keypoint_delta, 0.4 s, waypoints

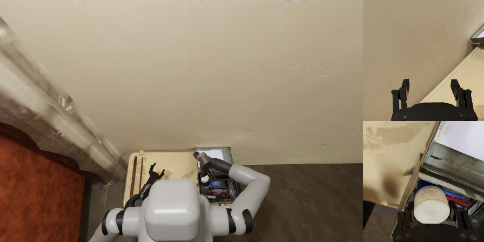R 151 1312 297, 10 98 -15, 89 -2 45, 61. L -163 1258 349, 44 9 89, 74 52 -42, 72. Camera 1447, -1 87 50, 100 1 0

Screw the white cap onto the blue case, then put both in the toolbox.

R503507503538499519466499483 L500500500503502498497498502
